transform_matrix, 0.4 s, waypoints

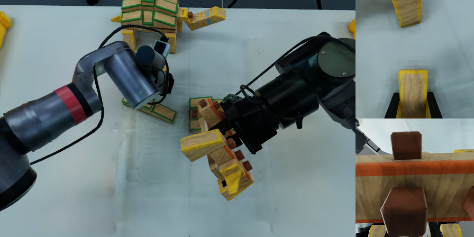R 237 -77 186, -47 80 -38, -51 -60 -62, 31. L 453 61 19, 40 -14 -91, -34 -94 0, 31. Camera 154 0 623, 29 0 -96, 2 -100 1
right matrix: 0.721 -0.512 -0.467 0.237 0.091 -0.599 0.796 -0.077 -0.687 -0.616 -0.385 0.186; gripper: 0.031
left matrix: 0.854 -0.336 0.398 0.453 -0.305 -0.942 -0.142 0.061 0.422 0.001 -0.906 0.019; gripper: 0.031

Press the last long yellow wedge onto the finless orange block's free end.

right matrix: 0.721 -0.511 -0.467 0.237 0.091 -0.599 0.795 -0.077 -0.687 -0.616 -0.386 0.186; gripper: 0.000
left matrix: 0.855 -0.334 0.396 0.453 -0.301 -0.943 -0.144 0.061 0.421 0.004 -0.907 0.039; gripper: 0.000
